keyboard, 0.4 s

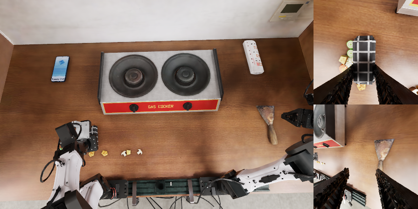R 518 736 232, -45 81 38, 88 47 3, 54. L -302 867 164, -3 93 37, 99 -3 14, 45. Camera 899, -1 93 36, 100 1 0

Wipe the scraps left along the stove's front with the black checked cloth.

L> a11 r1 x45
